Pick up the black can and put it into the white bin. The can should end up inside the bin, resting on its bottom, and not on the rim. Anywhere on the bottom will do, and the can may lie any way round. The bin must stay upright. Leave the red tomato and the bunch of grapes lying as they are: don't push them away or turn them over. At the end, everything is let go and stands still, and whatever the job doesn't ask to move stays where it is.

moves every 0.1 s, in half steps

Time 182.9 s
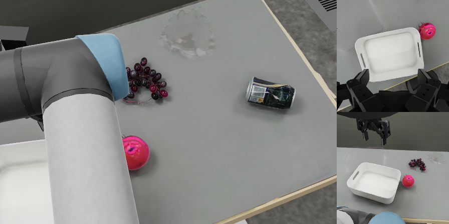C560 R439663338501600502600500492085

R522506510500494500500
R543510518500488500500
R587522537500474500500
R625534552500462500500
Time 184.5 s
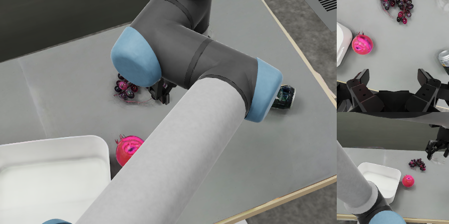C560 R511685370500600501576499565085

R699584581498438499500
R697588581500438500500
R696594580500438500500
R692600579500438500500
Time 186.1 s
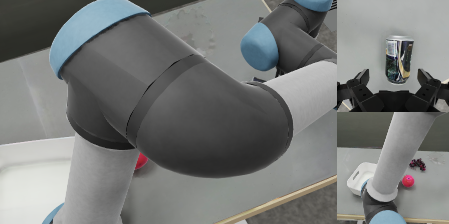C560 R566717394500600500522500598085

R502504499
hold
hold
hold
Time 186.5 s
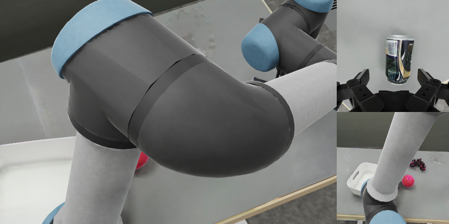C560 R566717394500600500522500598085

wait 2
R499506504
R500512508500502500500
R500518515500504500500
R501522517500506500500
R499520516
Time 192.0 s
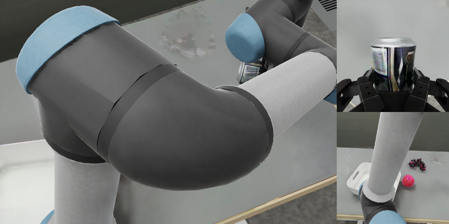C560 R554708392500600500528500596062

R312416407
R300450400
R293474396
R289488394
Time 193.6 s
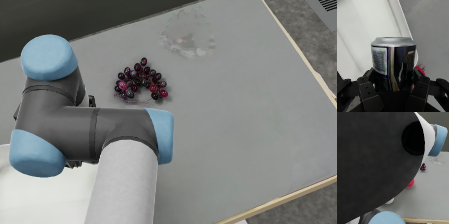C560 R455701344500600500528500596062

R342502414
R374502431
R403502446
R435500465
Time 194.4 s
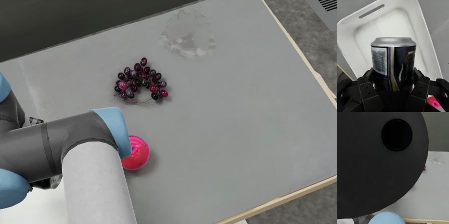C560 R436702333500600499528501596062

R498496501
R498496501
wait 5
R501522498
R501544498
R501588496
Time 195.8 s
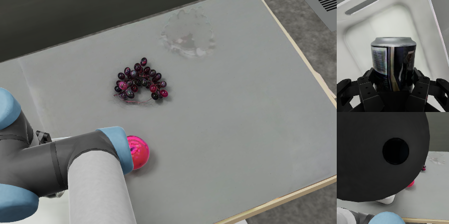C560 R435718334500600500528500596062

R502626492
R502600492
R502578492
R502552492
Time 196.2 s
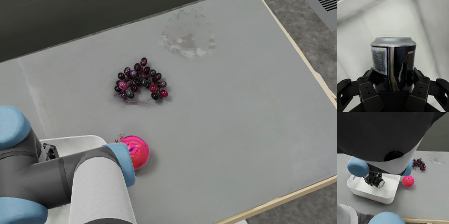C560 R435731334500600501528499596062

R502534492
R502520492
R502512492
R502508494
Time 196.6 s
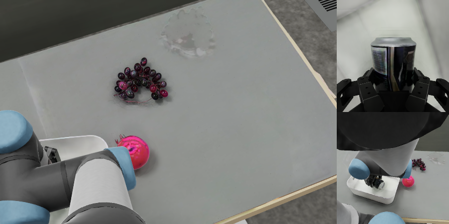C560 R435733334500600500528499596062

R502506494
R502506494
R501504496
R501502496
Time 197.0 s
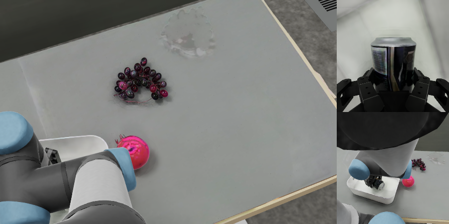C560 R435734333500600500528500596062

hold
hold
hold
R499498502502500501523
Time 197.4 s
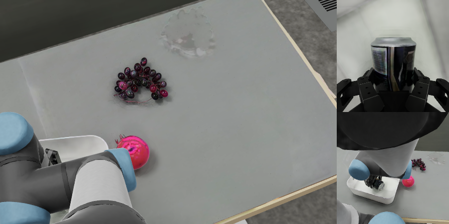C560 R435734333500600499528500596062

R499496502502500501523
R499494502502500501523
R499494502500500500523
R499476502500500500523
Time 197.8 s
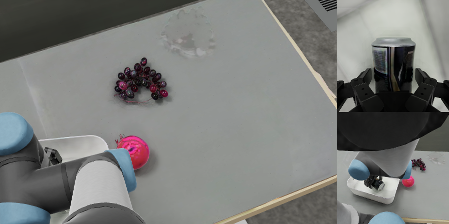C560 R435734333500600500528500596081

R500458500500500500508
R499418502
R499382502
R499364502
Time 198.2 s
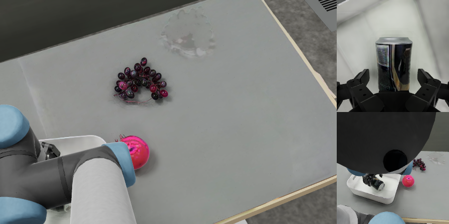C560 R435726333500600500528500596085

R499354502
R499366502
R500380500
R500406500
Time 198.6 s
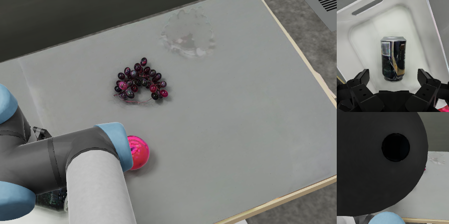C560 R435710333500600500528500596085

R500426500
R499450502
R499468502
R499482504
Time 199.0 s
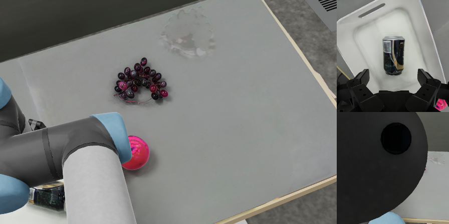C560 R435703333500600500528500596085

R499490504
R499494504
R499496502
R499496502
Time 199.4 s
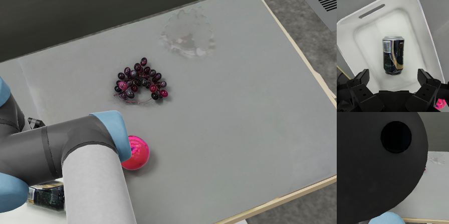C560 R435703333500600500528500596085

hold
hold
hold
hold
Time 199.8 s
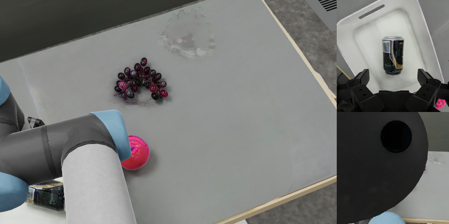C560 R435702333500600500528500596085

hold
hold
hold
hold
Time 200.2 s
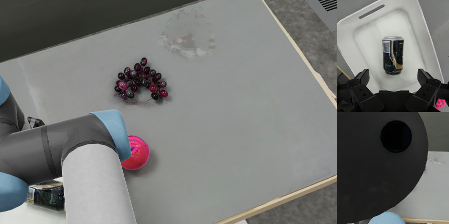C560 R435702333500600500528500596085

hold
hold
hold
hold
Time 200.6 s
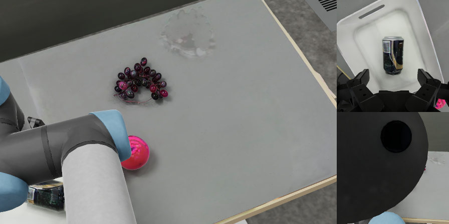C560 R435702333500600500528500596085

hold
hold
hold
hold
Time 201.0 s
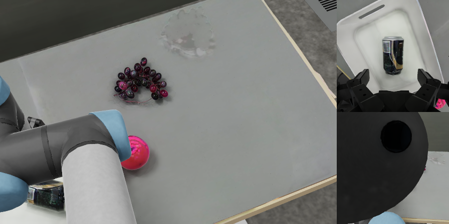C560 R435702333500600500528500596085

done
